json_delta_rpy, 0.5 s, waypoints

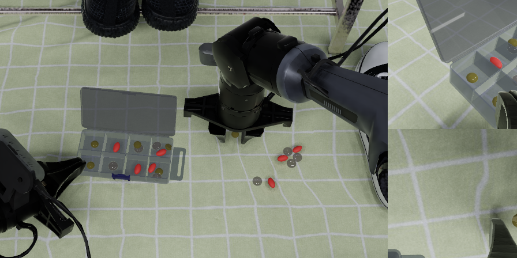R 329 -80 15, -2 -1 -100, -12 -99 2, 23. L 270 144 31, 61 -65 -45, -72 -69 1, 0. Camera 12 -1 714, 42 -3 -91, -1 -100 2

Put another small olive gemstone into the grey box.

{"right": {"position": {"x": 0.7, "y": -2.1, "z": -4.3}, "rotation": {"roll": -0.2, "pitch": -0.3, "yaw": 0.2}, "grip": 0.24}, "left": {"position": {"x": 2.0, "y": 1.8, "z": -6.6}, "rotation": {"roll": 0.7, "pitch": 0.7, "yaw": 0.6}}}
